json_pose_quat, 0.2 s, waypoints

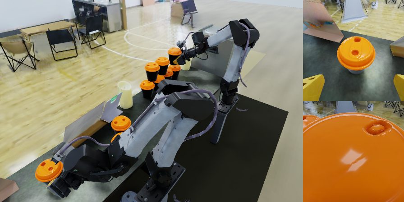R 389 -343 160, 76 48 -44, 54 -84 0, 69. L 238 528 120, 84 30 -45, 34 -94 1, 93. Camera -196 606 663, 51 -61 -61, -77 -64 0
{"right": {"position": [0.389, -0.343, 0.160], "rotation": [0.147, -0.816, -0.238, -0.506], "gripper": 0.069}, "left": {"position": [0.238, 0.528, 0.120], "rotation": [0.086, -0.838, -0.150, -0.517], "gripper": 0.093}}

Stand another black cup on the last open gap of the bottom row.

{"right": {"position": [0.397, -0.332, 0.147], "rotation": [0.149, -0.819, -0.237, -0.501], "gripper": 0.067}, "left": {"gripper": 0.094}}
